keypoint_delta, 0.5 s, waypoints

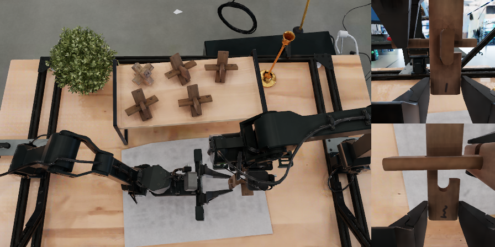R 158 754 173, 0 100 0, -100 0 -3, 28. L 118 799 128, 99 -11 2, 2 2 -100, 28. Camera 926, 1 94 35, 100 -1 0

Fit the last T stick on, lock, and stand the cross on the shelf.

R492499499472499499528499501 L500501501499500528500501473
